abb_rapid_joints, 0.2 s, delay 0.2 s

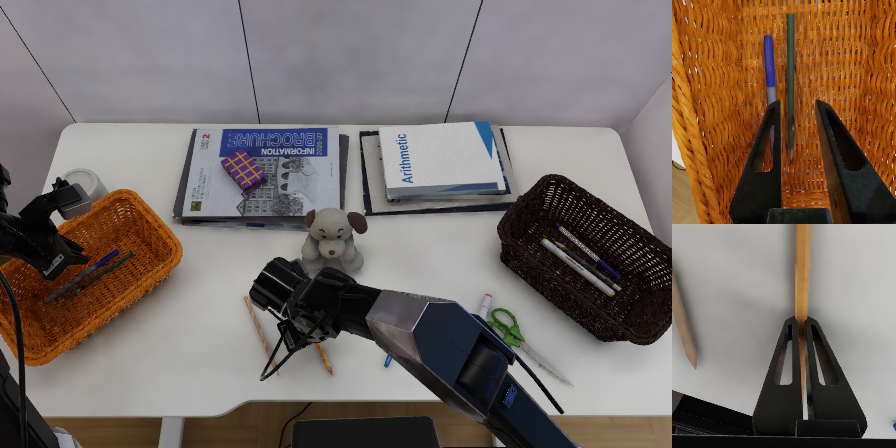R joints 57 141 -103 43 -5 31, 266 41 24, 18 9 -98, 42 -91 0, 6. L joints 23 124 -90 50 -21 70, 374 419 111, 24 -28 -93, -76 -65 0, 24. Camera -1 19 873, 49 -2 -87, -2 -100 2
T_ROB_R: MoveAbsJ [57.2,140.9,-103.2,42.8,-5.4,31.3], vmax, fine, tool0;
T_ROB_R: g_MoveTo 6.0;
T_ROB_L: MoveAbsJ [23.1,123.9,-89.8,49.8,-20.7,70.3], vmax, fine, tool0;
T_ROB_L: g_MoveTo 23.6;

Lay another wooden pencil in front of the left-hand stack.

T_ROB_R: MoveAbsJ [57.2,141.2,-101.8,41.1,-5.4,31.3], vmax, fine, tool0;
T_ROB_R: g_MoveTo 0.0;
T_ROB_L: MoveAbsJ [23.0,124.0,-89.4,49.5,-20.4,70.3], vmax, fine, tool0;
T_ROB_L: g_MoveTo 23.9;
